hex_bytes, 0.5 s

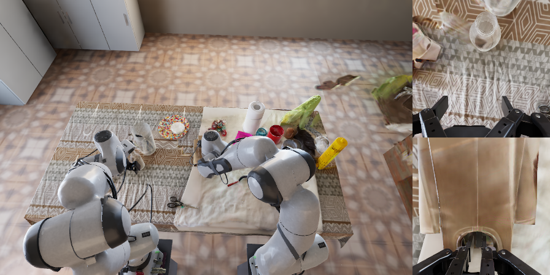R 25 1200 565, 0 100 1, 100 0 8, 17. L -397 1082 479, 0 100 0, 100 0 8, 88. Camera 1229, 1 84 54, 100 -1 0

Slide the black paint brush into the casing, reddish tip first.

7A8ACE7927F98083B990980080080080080080000E
